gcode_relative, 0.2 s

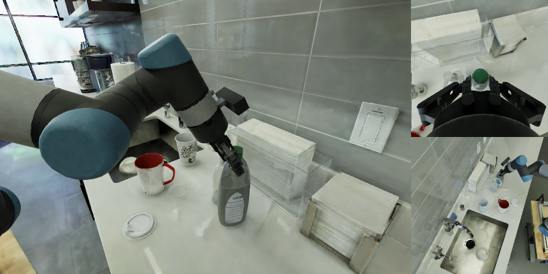R 518 -367 189, 39 -28 -87, -58 -81 0, 39. Camera 163 -550 461, 72 53 -45, 59 -81 -2

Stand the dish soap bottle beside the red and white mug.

G91 G1 X0.1 Y-0.1 Z4.9 A0.0 B0.0 C0.0 S0.1
